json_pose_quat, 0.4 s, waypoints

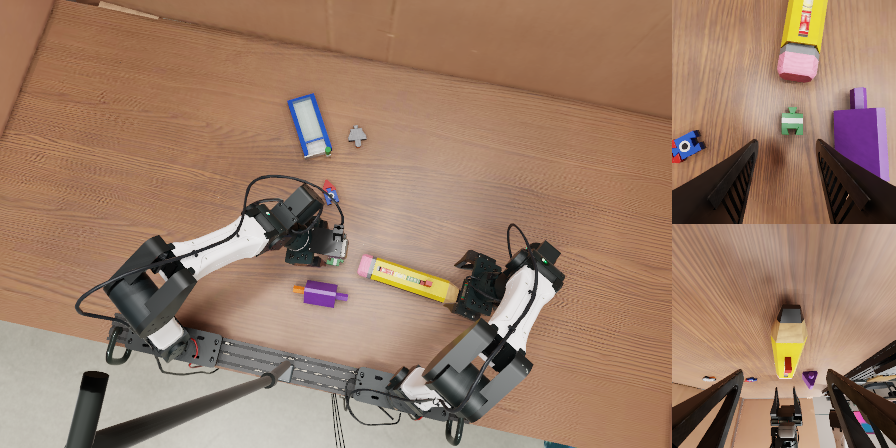R 238 -310 87, 4 47 -88, -100 10 0, 85. L 261 -20 51, 3 -48 -88, -100 -5 0, 57. Camera 55 -100 1172, 23 5 -97, 21 -98 0
{"right": {"position": [0.238, -0.310, 0.087], "rotation": [0.180, -0.651, 0.718, 0.166], "gripper": 0.085}, "left": {"position": [0.261, -0.020, 0.051], "rotation": [0.168, 0.703, -0.667, 0.179], "gripper": 0.057}}

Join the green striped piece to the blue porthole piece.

{"right": {"rotation": [0.181, -0.650, 0.719, 0.166]}, "left": {"position": [0.254, -0.021, 0.050], "rotation": [0.179, 0.693, -0.675, 0.178], "gripper": 0.058}}
